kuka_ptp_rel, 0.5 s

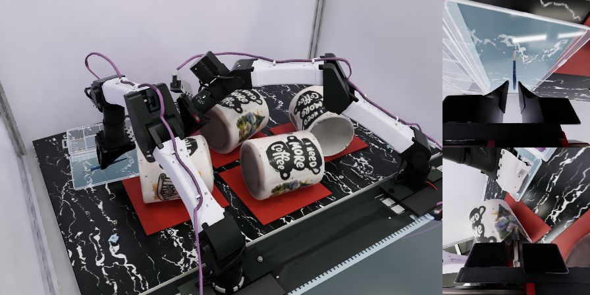R joints 44 150 142 -33 -22 34, 407 203 114, 23 75 -62, 45 -65 -61, 0. L joints 6 147 133 -70 -4 98, 517 406 31, 10 7 -99, -99 5 -10, 21. Camera -424 576 752, 69 -41 -60, -52 -85 0

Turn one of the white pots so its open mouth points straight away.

L: PTP_REL {A1 0.24, A2 -1.64, A3 2.11, A4 -3.03, A5 0.39, A6 -3.19}
L: GRIP(21.9)
